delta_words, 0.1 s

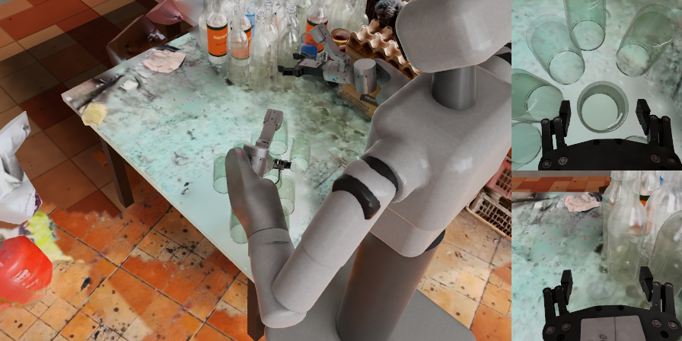R 117 980 1247, -76 28 59, 62 2 79, 70. L 59 1065 934, 21 70 68, 96 0 -29, 69. Camera 1176, 1 76 64, 100 -2 0

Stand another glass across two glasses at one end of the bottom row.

L down 6 away 3 tipaway 0 open 1
